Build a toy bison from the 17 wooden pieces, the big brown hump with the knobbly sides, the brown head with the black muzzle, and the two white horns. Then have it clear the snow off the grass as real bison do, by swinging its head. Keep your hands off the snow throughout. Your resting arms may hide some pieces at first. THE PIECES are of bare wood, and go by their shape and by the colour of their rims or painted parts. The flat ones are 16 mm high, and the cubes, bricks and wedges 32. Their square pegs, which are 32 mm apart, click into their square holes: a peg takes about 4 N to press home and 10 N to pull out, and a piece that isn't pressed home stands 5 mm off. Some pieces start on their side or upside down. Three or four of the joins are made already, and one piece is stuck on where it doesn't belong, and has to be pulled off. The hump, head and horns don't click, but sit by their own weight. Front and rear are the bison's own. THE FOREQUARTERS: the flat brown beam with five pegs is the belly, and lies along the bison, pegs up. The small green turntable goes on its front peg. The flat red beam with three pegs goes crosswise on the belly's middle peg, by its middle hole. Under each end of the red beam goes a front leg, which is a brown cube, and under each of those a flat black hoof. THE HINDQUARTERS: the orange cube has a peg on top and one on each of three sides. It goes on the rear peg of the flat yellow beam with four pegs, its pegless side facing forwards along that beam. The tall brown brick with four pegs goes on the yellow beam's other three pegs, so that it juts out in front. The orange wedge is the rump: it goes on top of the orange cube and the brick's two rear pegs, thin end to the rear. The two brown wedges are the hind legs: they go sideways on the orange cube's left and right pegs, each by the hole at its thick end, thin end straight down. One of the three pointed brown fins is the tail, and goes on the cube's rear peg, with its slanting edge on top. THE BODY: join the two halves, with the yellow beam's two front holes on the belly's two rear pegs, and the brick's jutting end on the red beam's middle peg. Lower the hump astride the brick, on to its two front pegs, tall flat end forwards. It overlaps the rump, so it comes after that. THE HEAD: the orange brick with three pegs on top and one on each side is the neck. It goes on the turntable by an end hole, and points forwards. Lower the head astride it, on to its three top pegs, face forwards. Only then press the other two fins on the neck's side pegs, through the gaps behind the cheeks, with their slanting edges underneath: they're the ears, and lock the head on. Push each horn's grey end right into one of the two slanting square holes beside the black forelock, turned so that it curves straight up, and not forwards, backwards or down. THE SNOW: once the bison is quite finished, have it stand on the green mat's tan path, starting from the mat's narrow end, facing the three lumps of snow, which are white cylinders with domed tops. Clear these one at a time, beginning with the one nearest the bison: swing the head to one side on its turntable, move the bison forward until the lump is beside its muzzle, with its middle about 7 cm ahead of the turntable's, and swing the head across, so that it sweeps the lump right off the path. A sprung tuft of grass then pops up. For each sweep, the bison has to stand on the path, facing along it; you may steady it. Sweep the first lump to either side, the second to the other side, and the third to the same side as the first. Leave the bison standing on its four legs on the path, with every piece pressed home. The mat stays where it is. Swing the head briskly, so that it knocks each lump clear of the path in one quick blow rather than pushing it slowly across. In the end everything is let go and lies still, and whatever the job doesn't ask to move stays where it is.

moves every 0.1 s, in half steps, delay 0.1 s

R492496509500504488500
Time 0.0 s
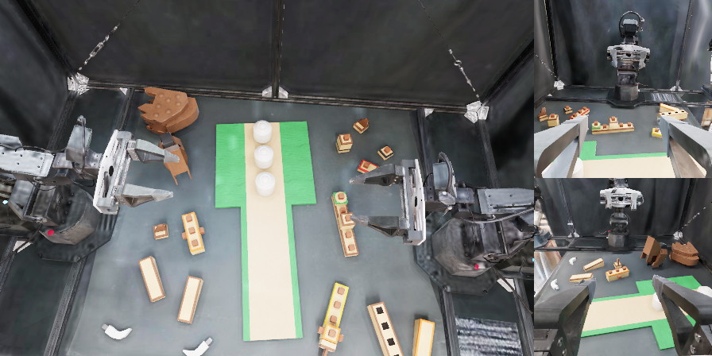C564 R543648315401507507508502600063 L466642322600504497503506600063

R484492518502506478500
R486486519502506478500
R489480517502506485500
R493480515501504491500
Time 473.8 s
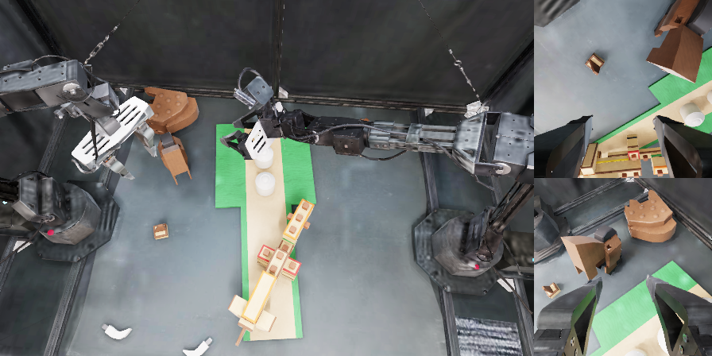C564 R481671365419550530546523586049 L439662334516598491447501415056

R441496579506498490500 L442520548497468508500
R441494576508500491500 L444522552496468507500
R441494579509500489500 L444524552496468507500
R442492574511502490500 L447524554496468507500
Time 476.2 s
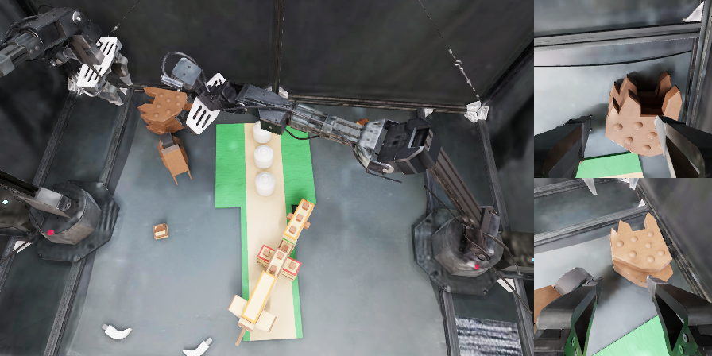C564 R453678385427560533541500591049 L413685395516599498486500401057

R508474524499506506500 L526532500
R508474524499506506500 L521532497
R510472525497506508500 L520534491
R508474524496506507500 L517534487494502501500
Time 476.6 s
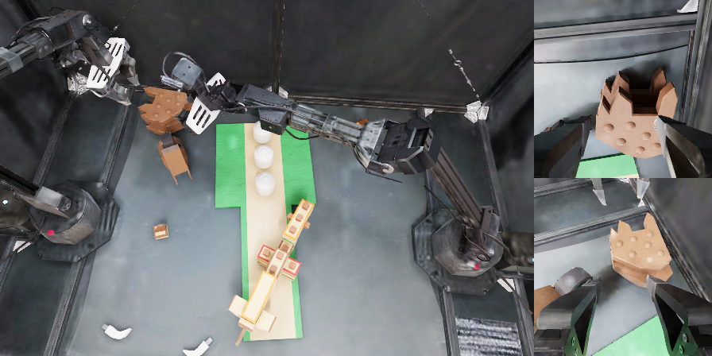C564 R453678385427560533541499591049 L416688397516599499486501401057

R510474525497506505500 L515536483493502500500
R510476525499506506500 L515536483493504500500
R509472527499506506500 L513536482493504500500
R509474527499506506500 L513532482493504500500
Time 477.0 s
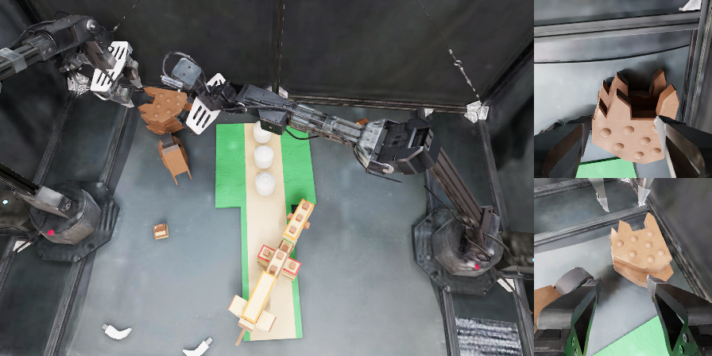C564 R453678385427560533541500591049 L417690398516599499487502401057

R510476525499506506500 L512526481493504500500
R508474524499506506500 L512522484494504501500
R510474525499506506500 L513520482493504500500
R510474525496506507500 L512520481492504502500
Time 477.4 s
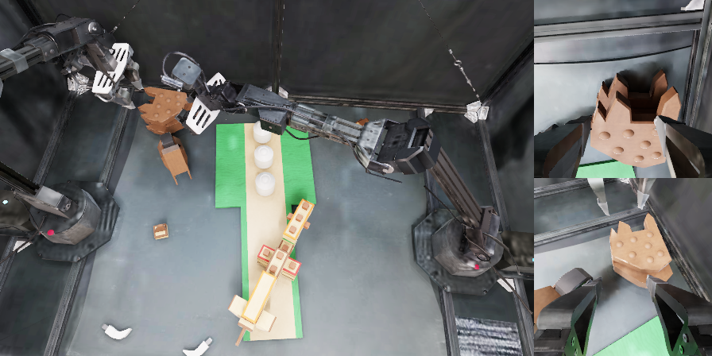C564 R453678385427560533541499591049 L417692398517599500487502401057

R510474525496506507500 L511518483492504502500
R510476525497506505500 L512518484494504501500
R510476525499506506500 L512516484494504501500
R509474527499506506500 L512516484494504501500
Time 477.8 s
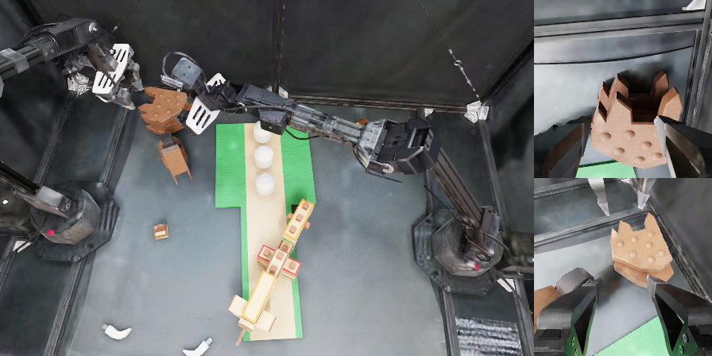C564 R453678385427560533541500591049 L417692398516599499487501401057

R509474527499506506500 L511516483494504501500
R510474525499506506500 L511516483494504501500
R510474525499506506500 L511516483494504501500
R510472525499506506500 L512516481493504500500
R510474525497506505500 L512516481493504500500
R510476525497506505500 L512516484493504500500
R508476524499506506500 L511516483494504501500
R509474527497506508500 L511516483494504501500
R508474524499506506500 L511516483494504501500
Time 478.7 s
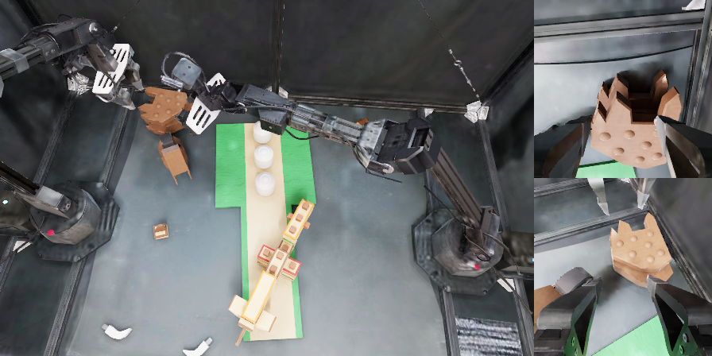C564 R453678385427560533541500591049 L417692398516599499487501401057

R508474524499506506500 L511516483494504501500
R508476524497506505500 L511516483494504501500
R510476525496506507500 L511516483494504501500
R510474525496506507500 L511516483493504500500
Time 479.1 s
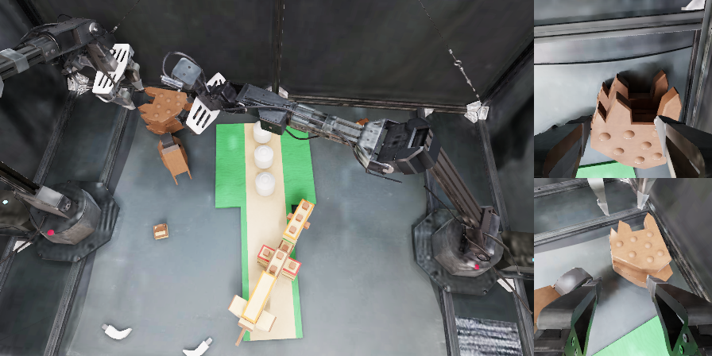C564 R453678385427560533541500591049 L417692398516599499487501401057

R509474527499506506500 L510514487494504501500
R508472524499506506500 L507512488
R509472527499506506500 L509510489
R509472527499506506500 L506510490
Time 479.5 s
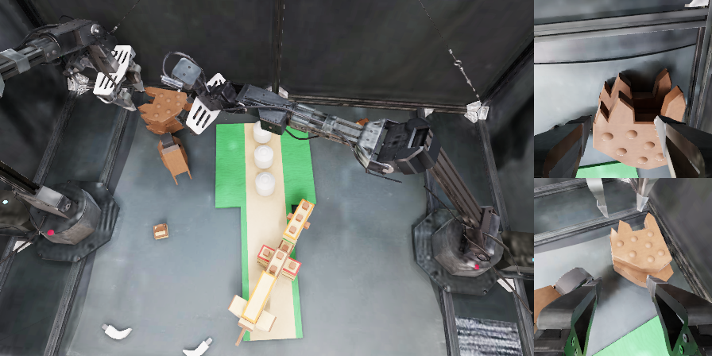C564 R453678385427560533541500591049 L417693397516599498486501401057

R510474525499506506500 L506510490
R508474524499506506500 L506510490
R509472527499506506500 L506510490
R510472525497506508500 L506510490
R510474525497506508500 L506510490
R510474525499506506500 L505510492
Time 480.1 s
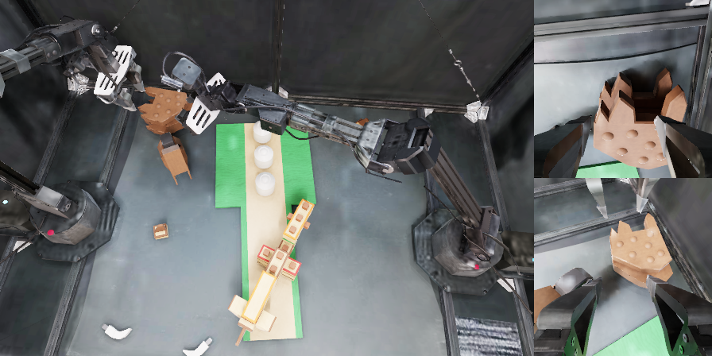C564 R453678385427560533541500591049 L418693397516599498486500401057

R510472525497506505500 L503508495
R510476525497506505500 L502504497
R510472525499506506500
R509470527497506508500
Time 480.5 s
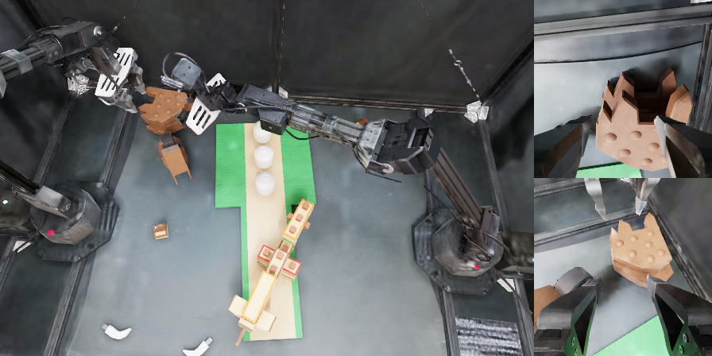C564 R453678385427560533541500591049 L418694396515599497485499401057

R507470526497506508500
R508472524499506506500
R508472524499506506500
R509472527499506506500
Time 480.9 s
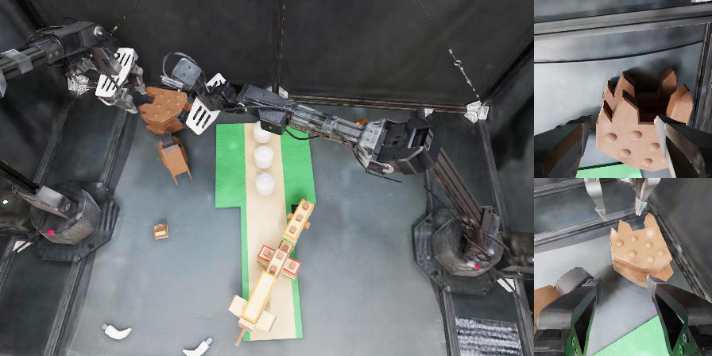C564 R453678385427560533541500591049 L418694396515599497485499401057

R510472525497506508500
R508472524497506508500
R508472524499506506500
R510472525497506505500
R510474522497506505500
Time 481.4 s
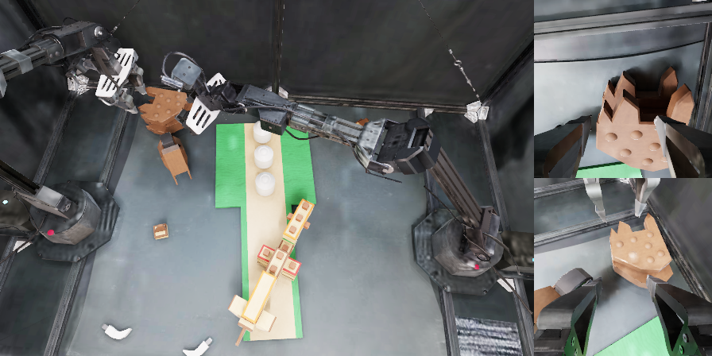C564 R453678385427560533541500591049 L418694396515599496485499401057

R509470527497506508500
R507470526497506508500
R509470527497506508500
R509470527499506506500 L502510497502502501500
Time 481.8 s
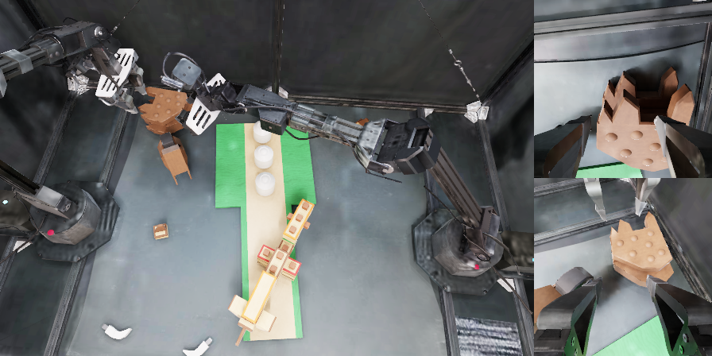C564 R453678385427560533541500591049 L418694396515599496485499401057

R508470524499506506500 L506520490502506501500
R509470527499506506500 L507528493
R509470527497506508500 L507530497
R509472527497506508500 L503528499
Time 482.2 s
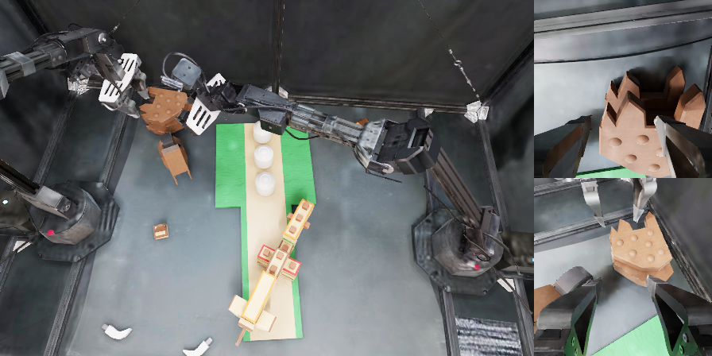C564 R453678385428561533541500591049 L419698394515599496483499401057

R509472527497506508500 L500516500
R508470524499506506500 L502512501
R510472525499506506500 L502514501
R509470527499506506500 L502516501
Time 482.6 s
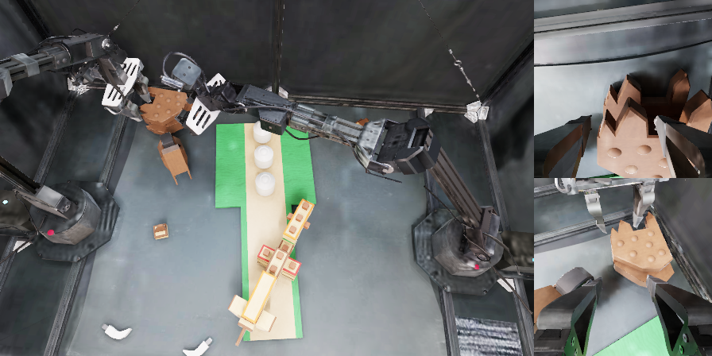C564 R453678385427560533541500591049 L420701394515599496483499401057

R509474527499506506500 L502516501
R509470527499506506500 L503518499
R509470527499506506500 L503510499
R509472527499506506500 L500504500
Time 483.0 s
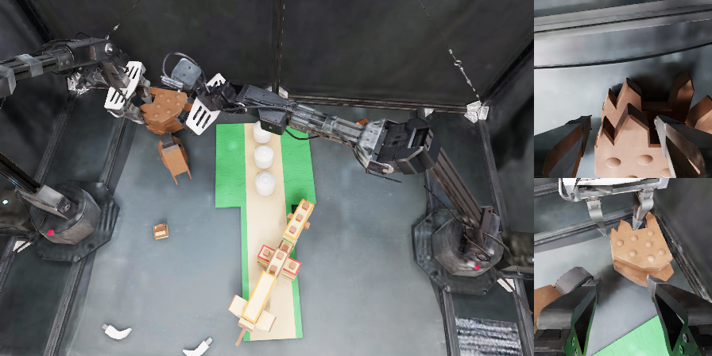C564 R453678385427560533541500591049 L420704394515599496483499401057

R509470527497506508500
R509470527500506507500
R508470529500506507500
R509474527499506506500
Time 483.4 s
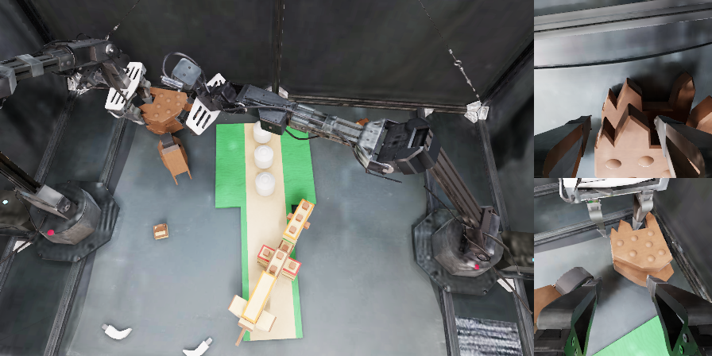C564 R453678385427560533541500591049 L420704394515599496483499401057

R510472525497506508500
R509470527497506508500
R510474525499506506500
R512474526499506506500
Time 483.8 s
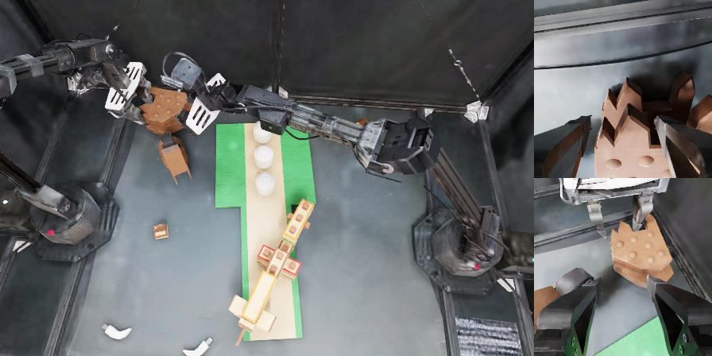C564 R453678385427560533541500591049 L420704394515599496482499402057

R510474525497506505500
R510472522497506505500
R510474525497506505500
R509470527497506508500
R507470526497506508500
R509470527499506506500
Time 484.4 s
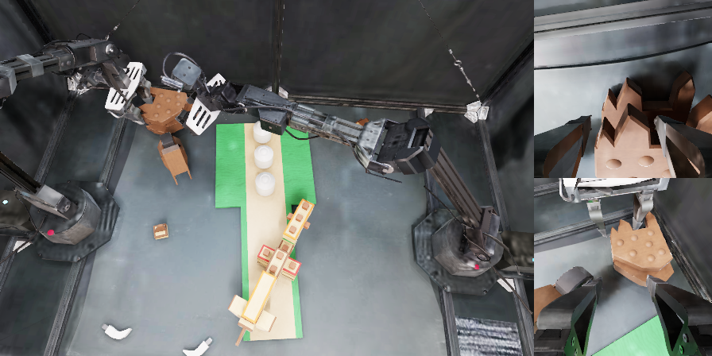C564 R453678385427560533541500591049 L420704394515599496482499402057

R507470526499506506500
R509470527500506507500
R509472527500506507500
R509472527497506508500
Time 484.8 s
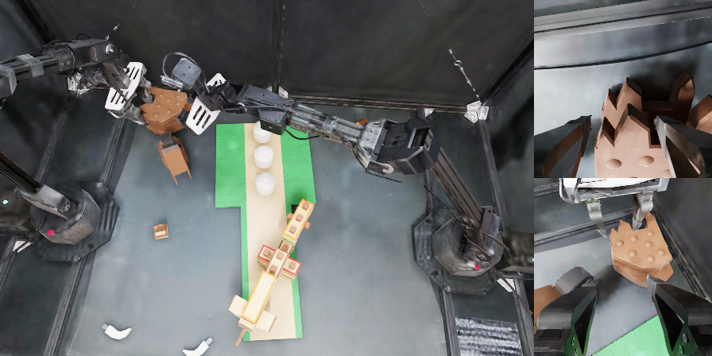C564 R453678385427560533541500591049 L420704394515599496482499402057

R510474525496506507500
R508474524499506506500
R512474526499506506500
R512474526499506506500
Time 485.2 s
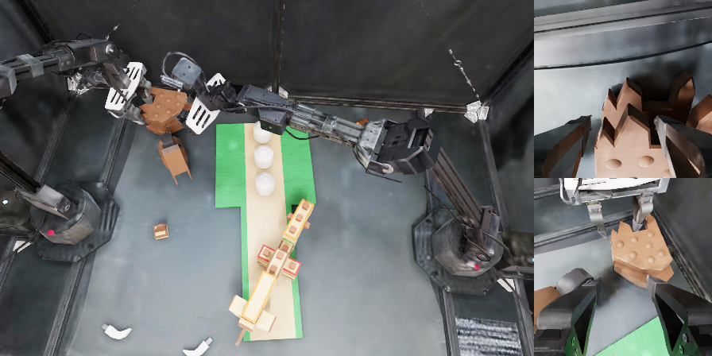C564 R453678385427560533541500591049 L420704394515599496482499402057

R510474525497506505500
R510474525497506505500
R510474525497506505500
R509470527497506508500
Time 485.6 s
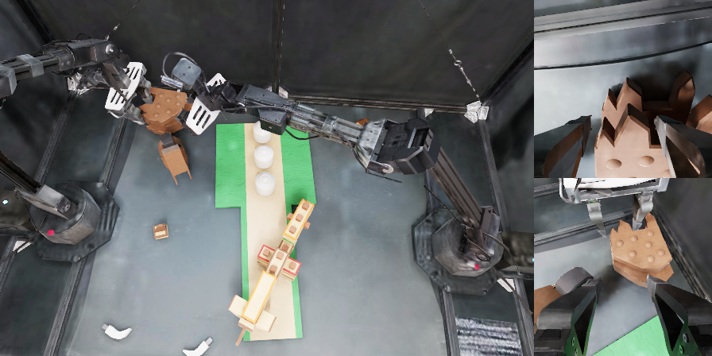C564 R453678385427560533541500591049 L420704394515599496482499402058

R509472527497506508500
R508472524499506506500
R508472524499506506500
R509474527499506506500
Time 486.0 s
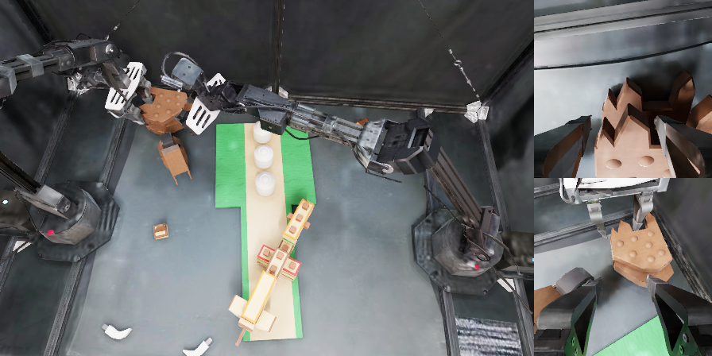C564 R453678385427560533541500591049 L420704394515599496482499402057

R509474527499506506500 L504500498499498490500
R509474527499506506500 L507500497498498480500
R509474527499506506500 L507498500497498475500
R509474527499506506500 L509496501495496474500
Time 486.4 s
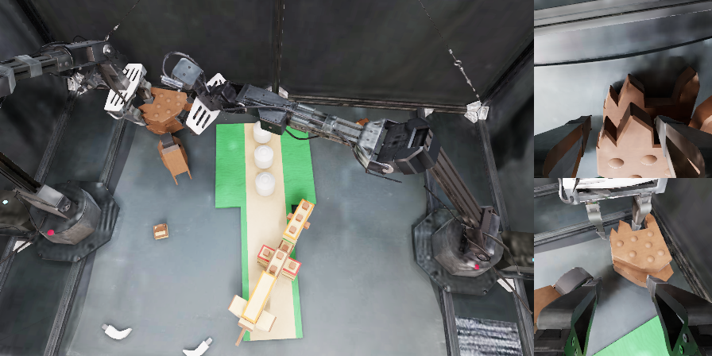C564 R453678385427560533541500591049 L421705394522598495481499402057

R510474525497506508500 L507494500497496482500
R510474525497506508500 L503498499498496492500
R510474522499506506500 L503498499499498497460
R509476520498504503500 L503498499501500498460
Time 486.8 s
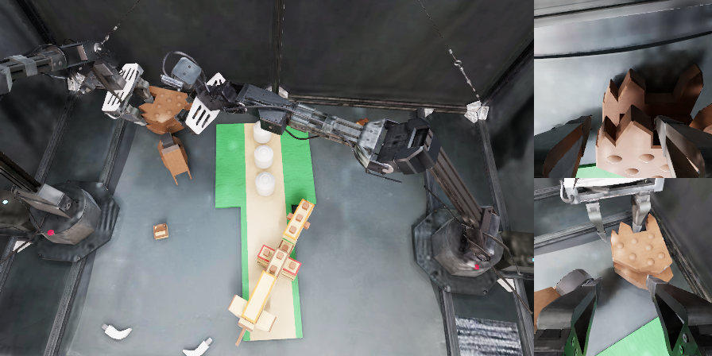C564 R452678385427559533541500591049 L422705394530595494482499402057

R509476520498504503500 L502498501501500498460
R509476520500504504500 L502498501501500498460
R508476521500504504500 L500498500500500500460
R508476521500504504500
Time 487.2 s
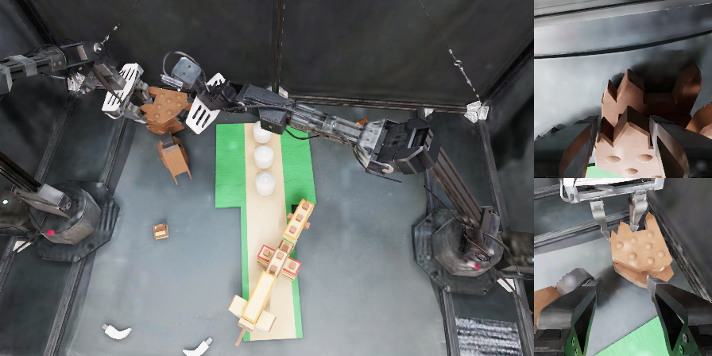C564 R453678385427560533542501591049 L422705394531595494482499402044

R508476521500504504500
R508476521499504506500
R508476521499504506500
R508476521501504506500
R508476521501504506500
R508476521500504504500
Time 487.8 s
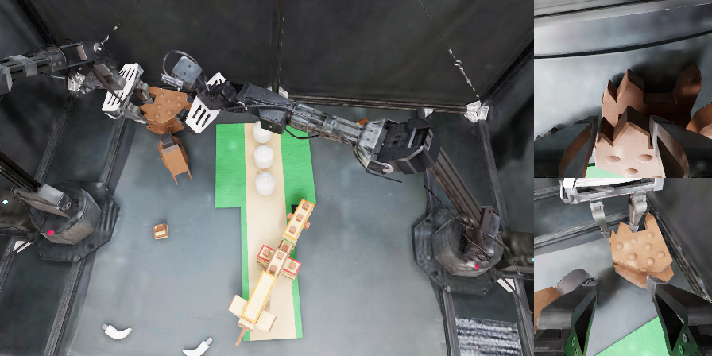C564 R453678385427560533542501591049 L422705394531595494482499402044

R509476520500504504500
R509478520500504504500
R509480520500504504500
R509480520500504504500
R510476522500504504500
R509476520500504504500
R509478520500504504500
R509478520500504504500
R509478520
R509476520500504504500
R509478520500504504500 L505476503500498496490
R509478520500504504500 L513452506501496494490
R509476520500504504500 L516436508503496492490
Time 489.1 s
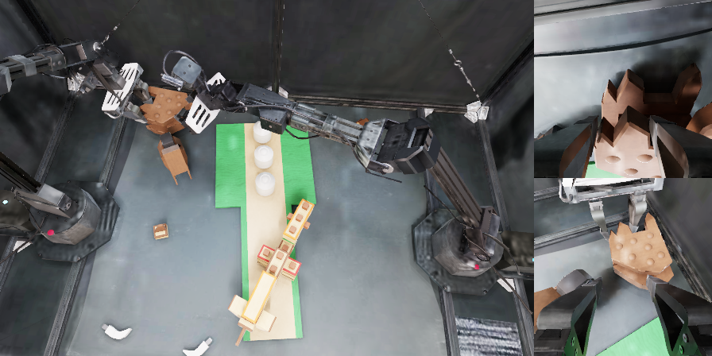C564 R453678385427560533542501591049 L423703393531595493482499402044

R509478520 L518430509504496490490
R509476520500504504500 L512454507501496494490
R509478520 L508476505
R509478520 L502492504
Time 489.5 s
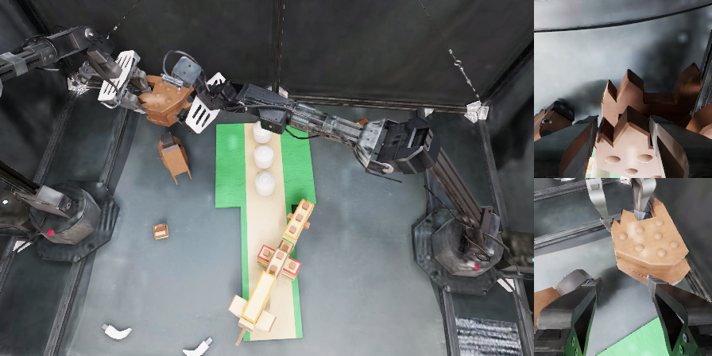C564 R453678385427560533542501591049 L425694394535594495484501401044

R509478520500504504500 L502494504
R509478520500504504500 L502494504
R509478520500504504500 L502494504
R509478520500504504500 L504494505
R509476520500504504500 L502496504
R507478519 L502494504
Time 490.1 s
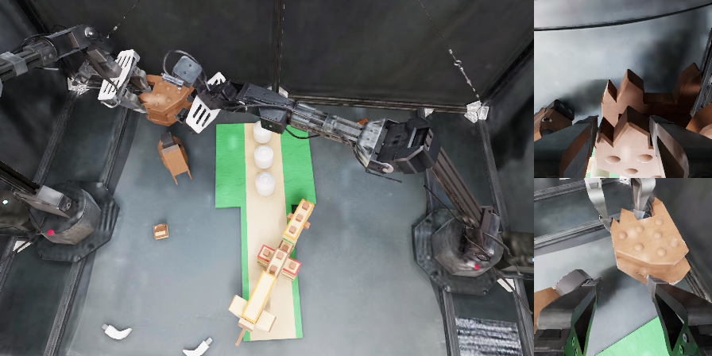C564 R453678386427560533542501591049 L425694394535593495484500401044

R505480510 L501496506
R502480504 L502496504
R502480504 L503496502
R501478503 L502496504
R502480504 L502496504
R501480503 L502496504
R502480504 L502496504
R501480503 L503496502
R502480504
R501480503
R501480503
R524468492495504508500
R549458481488508511500
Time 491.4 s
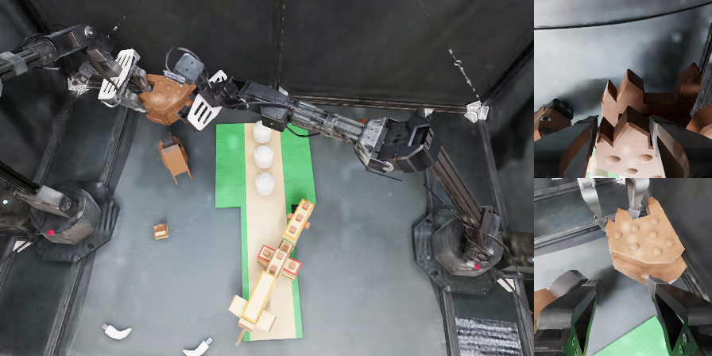C564 R454678387427560533543502590049 L425693395535593495485501401044

R565444472483510515500
R569442472482512517500
R571448473484512518500 L504474500508504495490
R572454472484512518500 L508452498515508491490
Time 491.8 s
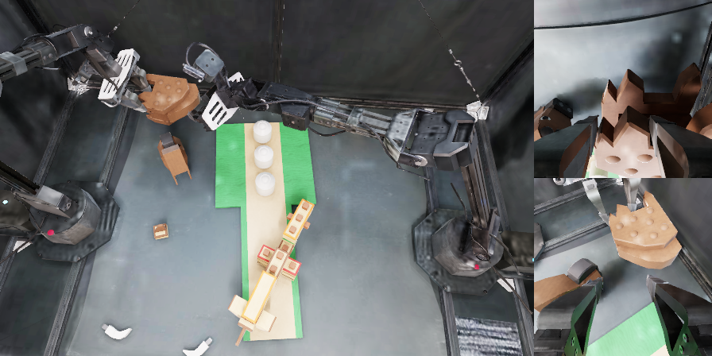C564 R464672382424557532547513587049 L425693395536593496485501401044

R568458470483514520500 L524436489523514486490
R567462471485514521500 L534434479525516483490
R549472481490510515500 L531454477517514487490
R544474483490508515505 L540462471516514489490
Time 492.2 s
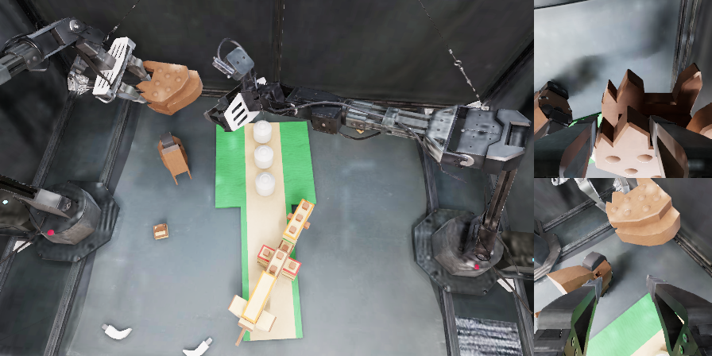C564 R475665376421551533551526582049 L429682394544590506480516403044

R545478481489510514505 L546462468516514489490
R547476482490510515500 L551458464517514487490
R549478479489510517500 L555460461517516487490
R550480477488510519500 L557462462520516487490
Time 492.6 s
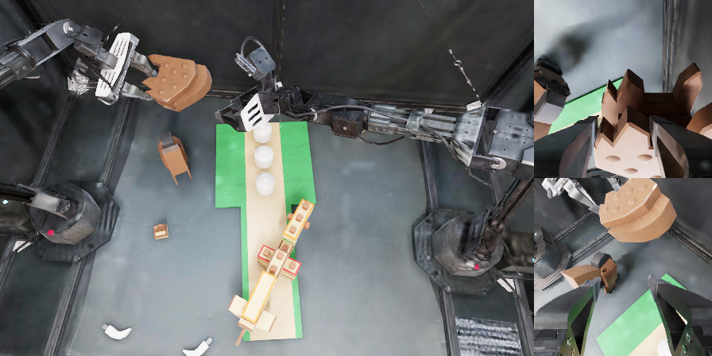C564 R481662373419547534552534578052 L436674391550586512476527407044

R547480478489510517500 L556466464519516488490
R553480472487512520500 L557472462520516487490
R560480464487514525500 L557474462523516486490
R563476459485514531505 L552488466527518484490
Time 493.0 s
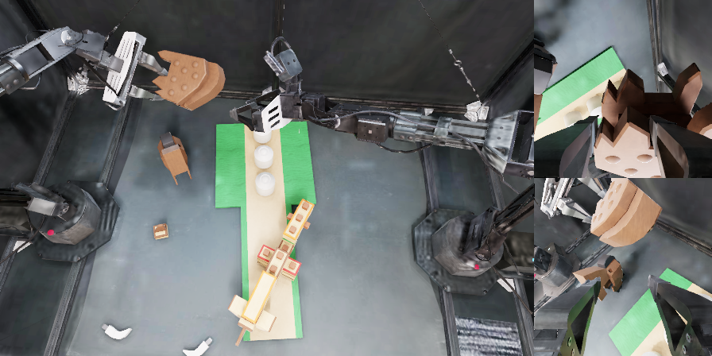C564 R490657370416539538554545571052 L446666385559579518471541414044

R564478458487512532505 L547502470528520482490
R561480458490512531505 L529530483520514487490
R559484459489514533500 L515552491514508492490
R554490463483516534500 L506546494507504497490
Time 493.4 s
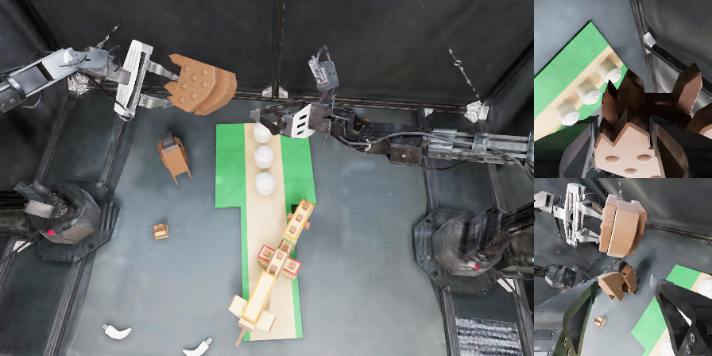C564 R502651364414525544549562561058 L454664381569568524468558425044

R549496467483516534500 L502528497
R532510471485514528500 L502518497
R518520476487512520500 L502516497
R484538492491506506500 L501516498
